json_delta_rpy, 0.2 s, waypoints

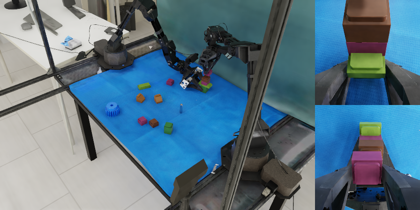R 218 -37 124, 1 1 -100, -97 -25 -1, 31. L 211 -23 19, 24 -87 -42, -96 -27 0, 31. Camera -711 -804 891, 48 60 -64, 78 -63 0

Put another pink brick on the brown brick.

{"right": {"position": {"x": -0.5, "y": 0.3, "z": -2.6}, "rotation": {"roll": -0.5, "pitch": 0.1, "yaw": 0.1}, "grip": 0.22}, "left": {"position": {"x": 0.3, "y": 0.2, "z": 0.0}, "rotation": {"roll": 0.0, "pitch": 0.1, "yaw": 0.1}, "grip": 0.22}}
